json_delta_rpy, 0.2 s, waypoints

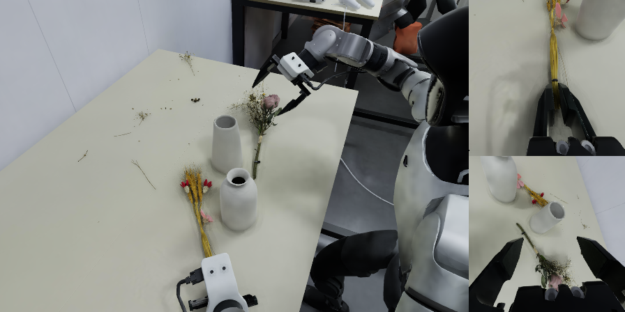R 339 -171 183, 56 49 -67, 83 -32 46, 82. L 309 198 9, 51 -60 -61, -76 -65 -1, 8. Camera 172 432 606, 28 -66 -70, -92 -38 0

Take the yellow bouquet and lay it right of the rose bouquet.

{"right": {"position": {"x": 4.5, "y": -0.9, "z": 4.9}, "rotation": {"roll": -3.6, "pitch": -1.8, "yaw": 1.5}}, "left": {"position": {"x": 3.6, "y": -2.5, "z": 26.6}, "rotation": {"roll": -0.1, "pitch": 0.7, "yaw": 0.1}, "grip": 0.00}}
